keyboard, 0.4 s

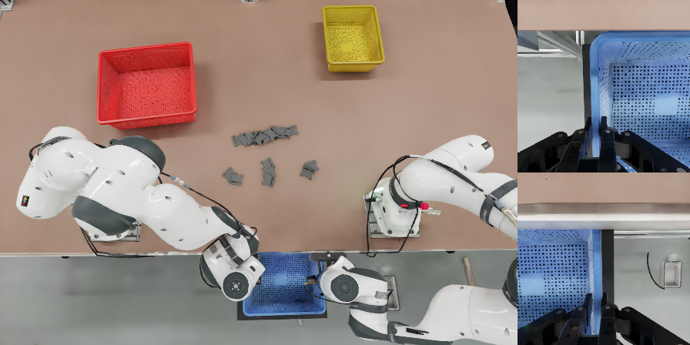R 237 1195 -45, 2 100 3, 100 -2 2, 13. L -55 1196 -53, 2 100 -1, 100 -2 3, 12. Camera 1128, 0 95 30, 100 0 0

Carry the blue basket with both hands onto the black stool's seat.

R> d1 r1 w6 x13 L> f3 w6 x12
